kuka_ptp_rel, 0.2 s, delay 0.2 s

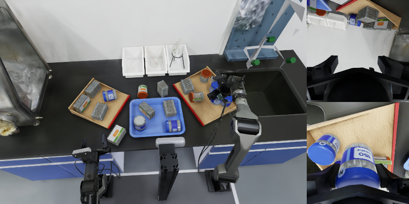R joints -12 108 -89 7 59 -26, 431 -359 149, 32 5 -95, -20 98 -2, 69. L joints 4 0 1 0 10 -11, 183 310 186, 99 7 -10, -9 98 -18, 85. Camera -174 33 1032, 55 -2 -83, -5 -100 -1

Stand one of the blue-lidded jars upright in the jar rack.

R: PTP_REL {A1 1.34, A2 0.03, A3 0.10, A4 -3.50, A5 -0.59, A6 10.75}
R: GRIP(53.7)
